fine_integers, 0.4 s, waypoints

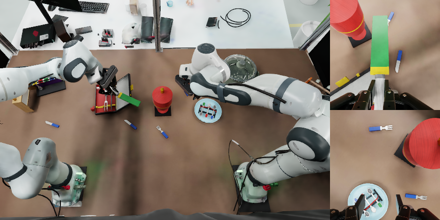R 396 -183 277, -1 5 -100, 81 59 2, 55. L 419 249 269, -14 -34 -93, -90 44 -3, 18. Camera -150 -28 1208, 44 -1 -90, -1 -100 0
39613,-18256,27692,-14134,-27654,-655,5492,41927,24873,26884,14845,-23961,3228,1805

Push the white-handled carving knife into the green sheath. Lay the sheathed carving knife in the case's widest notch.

42622,-29279,16702,-8591,-30139,-137,5469,49693,34352,20233,8575,-26539,1555,18
